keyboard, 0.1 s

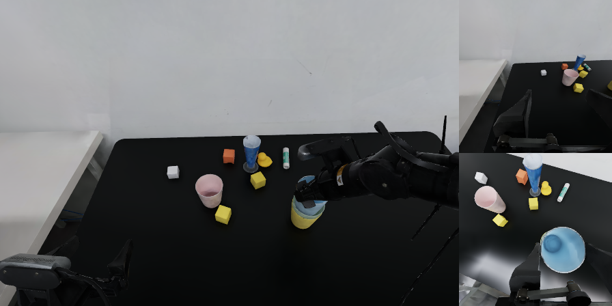R 177 463 288, -16 90 41, 94 1 34, 75. L -249 424 153, 9 35 93, 100 -2 -9, 100. Camera 629, -3 75 66, 100 4 0

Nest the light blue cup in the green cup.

R> f4 x7
